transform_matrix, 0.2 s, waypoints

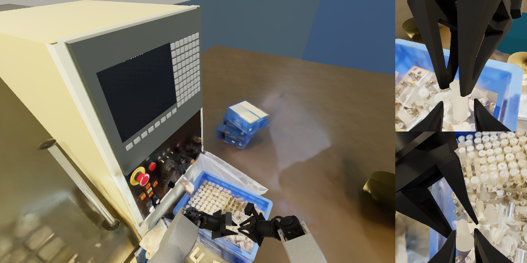R 503 -99 227, 32 69 -66, 80 -56 -20, 19. L 508 -75 204, -5 -88 -47, -98 12 -13, 32. Base. Camera 155 61 1049, 76 1 -65, -1 -100 -3
right matrix: 0.502 0.805 0.318 0.503 0.465 -0.561 0.685 -0.099 0.729 -0.196 -0.655 0.227; gripper: 0.019
left matrix: -0.170 -0.984 -0.046 0.508 -0.453 0.119 -0.883 -0.075 0.875 -0.129 -0.466 0.204; gripper: 0.032
base: 0.000 0.000 0.000

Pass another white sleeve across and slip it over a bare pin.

right matrix: 0.504 0.806 0.311 0.501 0.465 -0.557 0.688 -0.100 0.728 -0.202 -0.655 0.231; gripper: 0.013
left matrix: -0.176 -0.983 -0.055 0.508 -0.440 0.128 -0.889 -0.068 0.880 -0.133 -0.455 0.218
